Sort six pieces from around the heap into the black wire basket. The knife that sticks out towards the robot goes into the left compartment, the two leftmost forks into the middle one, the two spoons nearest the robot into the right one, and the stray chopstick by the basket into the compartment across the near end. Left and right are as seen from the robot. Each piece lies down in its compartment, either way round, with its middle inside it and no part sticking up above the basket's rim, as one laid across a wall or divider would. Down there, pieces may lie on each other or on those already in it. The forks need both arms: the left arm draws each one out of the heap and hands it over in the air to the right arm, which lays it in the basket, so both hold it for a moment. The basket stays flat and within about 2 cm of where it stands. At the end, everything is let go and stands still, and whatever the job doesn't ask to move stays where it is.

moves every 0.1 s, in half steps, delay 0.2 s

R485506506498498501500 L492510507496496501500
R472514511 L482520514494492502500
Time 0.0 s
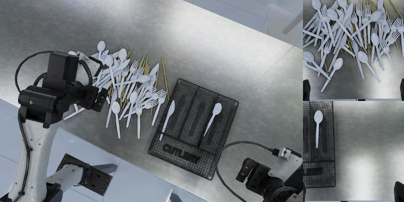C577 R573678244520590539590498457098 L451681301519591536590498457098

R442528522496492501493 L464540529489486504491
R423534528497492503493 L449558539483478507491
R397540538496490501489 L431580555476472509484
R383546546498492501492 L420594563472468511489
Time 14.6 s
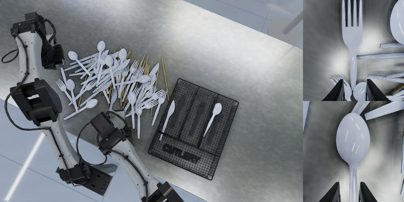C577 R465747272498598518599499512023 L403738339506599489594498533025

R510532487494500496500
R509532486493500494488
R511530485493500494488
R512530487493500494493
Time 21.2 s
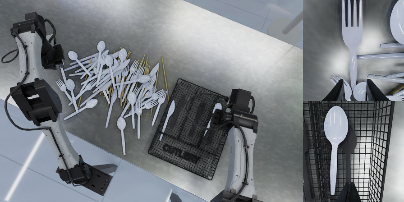C577 R555732282505599512594499466002 L403738339506599489594498533025

R347488461494484500507
R344492453491486499500
R345494449489486500505
R349494447489488498500
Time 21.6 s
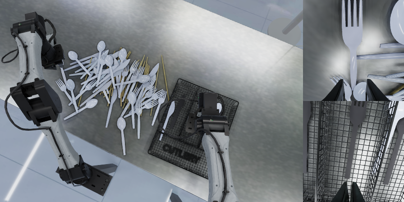C577 R532730279502599513598500479008 L403738339506599489594498533025

R352494446489490498505
R355492447488490496500
R353490454490490497505
R353494458490490495500
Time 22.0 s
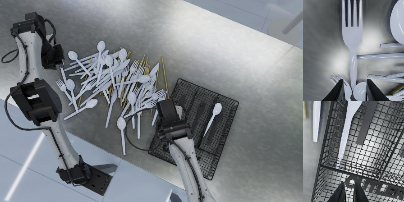C577 R505729271500600509600501493013 L403738339506599489594498533025

R361518457484490493506
R369536456482488492500
R397552461484490491505
R418560465484490493500
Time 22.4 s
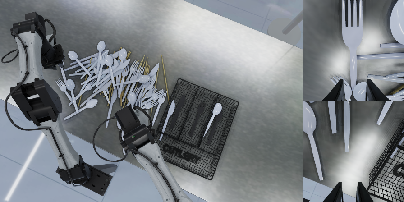C577 R480728266499600507600501505020 L403738339506599489594498533025

R447554475488494492500
R463544487492496495500
R476528494
R486516497
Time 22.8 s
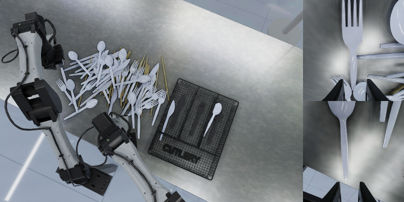C577 R469736261501600500599499512022 L403738339506599489594498533025

R489512500
R491512499
R490512497
R492514497
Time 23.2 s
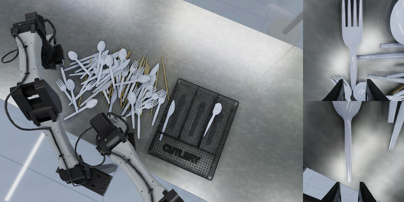C577 R469736262501600501599499512022 L403738339506599489594498533025

R492512497
R492514497
R492514497
R492512497
R492512497
R492512497
R492514497
R494514496
R494514496
R494514496
R494514496
R494514496
R494514496
R494514496
R494512496
R496508495
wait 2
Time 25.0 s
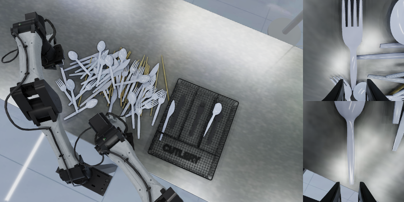C577 R467738261502600500599499512022 L402738339506599489594498533025

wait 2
R502506499
R501512497
R501514497
R501520497
R501526497
R503528497
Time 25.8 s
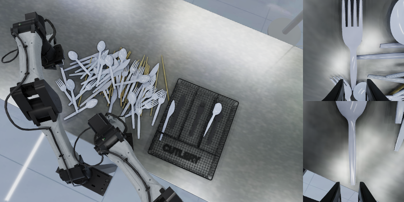C577 R467738262501600500599499512022 L403738339506599489594498533025

R506530493
R506532493
R504528494
R505528496
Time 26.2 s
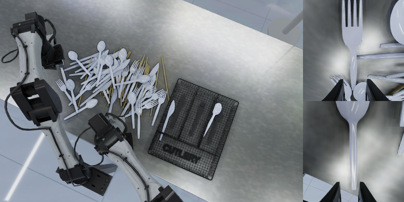C577 R467741262501600500599499512022 L402738339506599489594498533025

R505530496
R506530493
R506530493
R504530494
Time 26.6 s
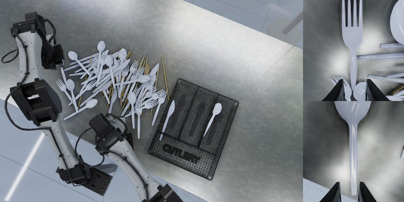C577 R467743262501600500599499512022 L403738339506599489594498533025

R505530496
R504530494
R506532493
R506530493
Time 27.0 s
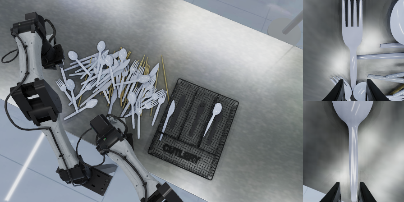C577 R467745262501600500599499512022 L403738339506599489594498533025

R504530494
R504530494
R506530493
R506530493
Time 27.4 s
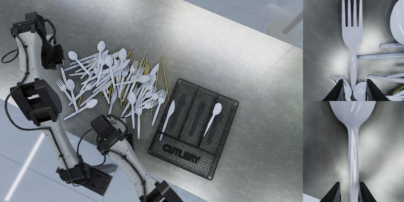C577 R467748262501600500599499511022 L402738339506599489594498533025

R506530493
R506530493
R500500500500500500500
hold
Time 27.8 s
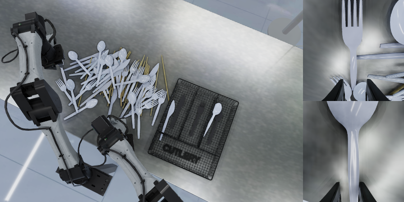C577 R467749262501600500599499511022 L402738339506599489594498533025

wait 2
R499508503
R499514503
R498514501500500500488
R498514501500500500488
R500514500500500500493
R502514499
R501514497
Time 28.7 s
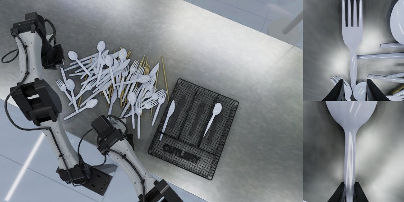C577 R467749262501600500599499511011 L403738339506599489594498533025

R501514497
R502514499500500500489
R502514499500500500489
R501514497500500500492
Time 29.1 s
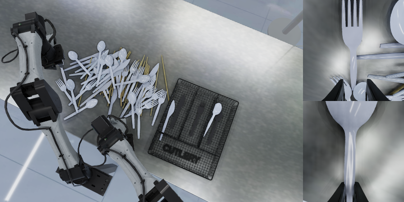C577 R467749262501600501599499511009 L402738339506599489594498533025

R501514497500500500493
R501514497500500500493
R501500497
R501484497497500499492
R501458497
R500430500497502499493
R506404498497510499492
R512388491495516498493
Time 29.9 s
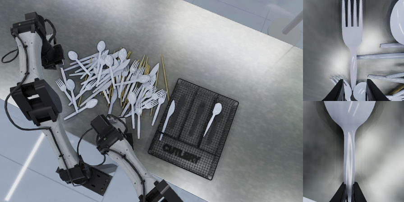C577 R465744264500600501599500511009 L402738339506599489594498533025

R556392489494522496493
R596400493494526496493
R643428498494526496493
R674450507497528497493
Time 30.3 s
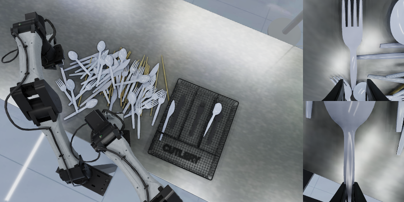C577 R467733264500600500600500504009 L402738339506599489594498533025

R683470508497524497493
R673480510497518499493
R662480514502512499493
R660482515503510501493
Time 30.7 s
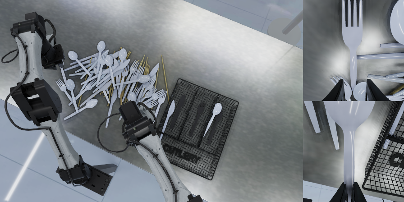C577 R499728268501600497598498482009 L402738339506599489594498533025

R658480516504510500493
R659480518504508500493
R658480516504508500493
R658482514504508500493
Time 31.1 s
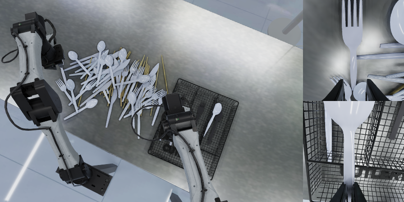C577 R522728272501600496596498471009 L402738339506599489594498533025

R652482516504506499493
R647486518504506499493
R618512512499502498493
R594532504496500500493
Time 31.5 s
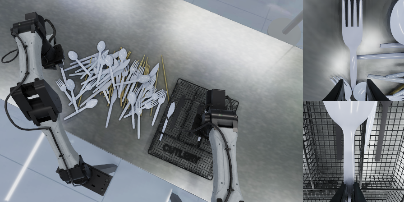C577 R548726276500600500592500461009 L402738339506599489594498533025

R553538499496496500493
R527534504500494500493
R512516504502492499493
R507510497
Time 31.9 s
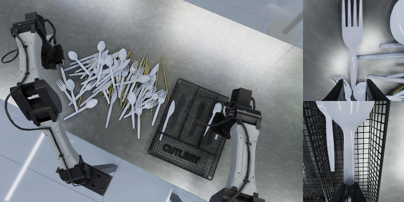C577 R560731277500600498591499458009 L402738339506599489594498533025

R506506493
R505506492
R505506490
R505506490
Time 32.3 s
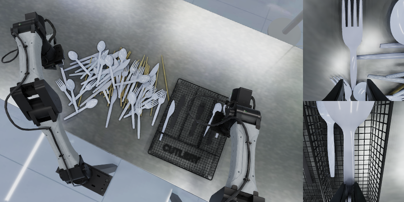C577 R560732278500600499591500459009 L402738339506599489594498533025

R505506490
R505506490
R505506490
R506506489
R505506490
R501504491
R502504493
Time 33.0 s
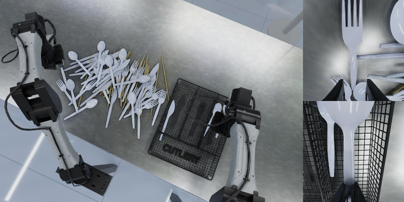C577 R560732277500600499592499460009 L402738339506599489594498533025

R502502493
R502502495
R502502495
R502502495
R502502495
R502502495
R502502495
R502502495
R502500495
hold
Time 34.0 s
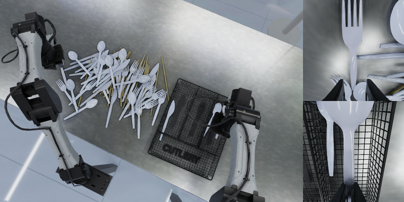C577 R560733277500600498592499461009 L402738339506599489594498533025

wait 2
R500512500 L499512503
R500526500 L497524503503500501500
R500546500 L494542507505500502500
R502560506 L493558509506500504500
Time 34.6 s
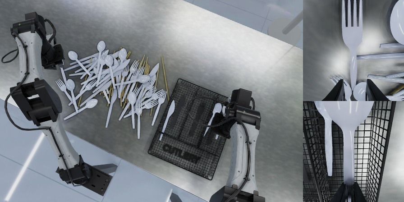C577 R560734276500600497592499461009 L402739340506599489594498533025

R504560509 L491550514508500503500
R504554516506502498493 L490542519510500505500
R505540518507502497493 L491538516510500503500
R505532518507502497493 L494540511505500502500
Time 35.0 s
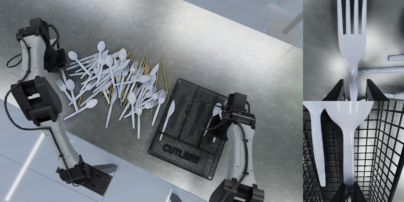C577 R559744274499600495592499461009 L402747340506599489594498533025

R504518516507502497493 L495526508
R503510514506502498493 L496522506
R502502510504502499514 L496522506
R503500507504502499511 L494522507
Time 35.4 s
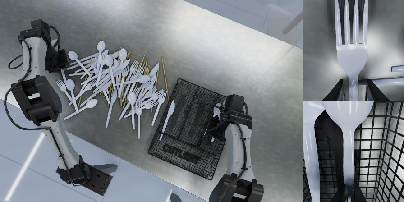C577 R560748275500600497592499461009 L402749340506599490594498533025

R502500506502502499509 L496522506
R501502504 L496522506
R501500504 L494522507
R501500504 L496522506
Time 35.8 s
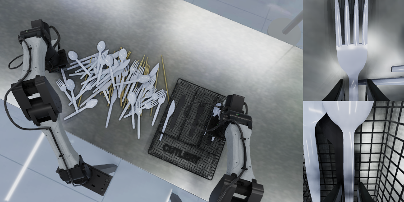C577 R560748276500600498592499461019 L402749340506599490594498533025

R501486504 L496522506503500501487
R501470504 L496522506503500501487
R501434504 L491522504501500504488
R502400506 L490522502500500504495
R473372513509496496500 L485512510500500506491
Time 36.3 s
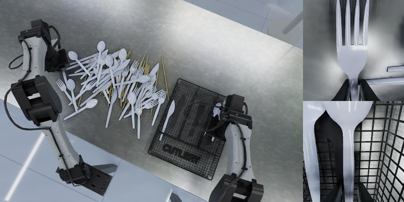C577 R559747275499600496592499461019 L403749340508599491594496533010

R442358512515488494500 L481502518500500506491
R394384513522480491500 L478490537502498506492
R352414523531472490500 L478480547501496504492
R332446527535470491500 L497448520501490504493
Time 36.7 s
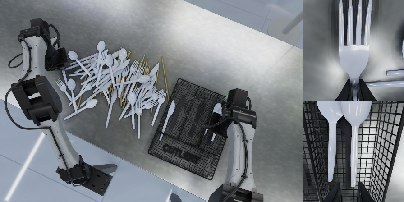C577 R551729279503600503595498469019 L401747346505600495594497533008

R334466532538472494500 L516422487502484506493
R343468544543474494506 L554410440502478506493
R345462554551476498506 L581390426510476509493
R343454559552476501505 L604384425519476510493
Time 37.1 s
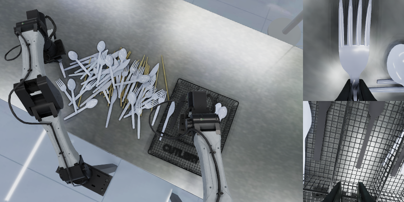C577 R522727280504599516600497491023 L404740343504600494592498540008

R341450560553476503500 L608394441526476511493
R337448561554476507500 L590426450523476510493
R335450562555476509500 L572450455516476509493
R330452564552474512505 L547470471514478508493
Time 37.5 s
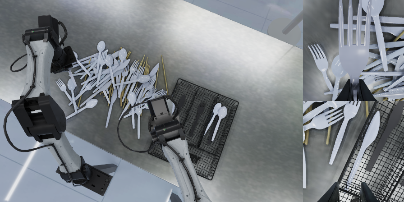C577 R497725285499594535599497510025 L422724330501600503589498546008

R329458567551474515505 L531476481511482506493
R324454571550472517505 L512482493509486507493
R322448571553470520500 L502486499508490505493
R327444578554468522500 L498490501507494506493
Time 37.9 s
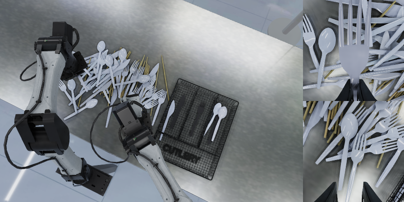C577 R474725289490587548597497525030 L427722327499600504585498552008

R335446583553466525500 L498490501506498504493
R358450587549468526500 L498488501506498504493
R375450587547468527500 L501488502506500504493
R401448571540472525500 L501488502506500504493
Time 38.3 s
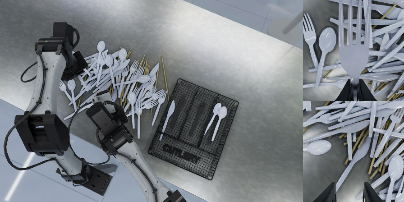C577 R450725299474575561591497542031 L427722327499600505584498554008

R417444556533476524500 L501488502506500504493
R440442538527484520500 L501488502506500504493
R455442528522490517500 L501488502506500504493
R467448519517494515500 L500488500505500502493
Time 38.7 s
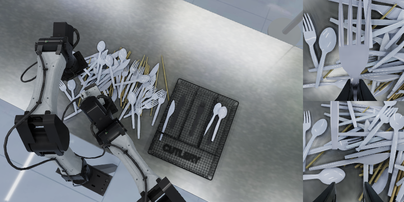C577 R442726305465568564587497550031 L427722327498600505584499554008

R470452518514494514500 L498492501
R472454517514496514500
R474454516514496514500
R473456515514498514500
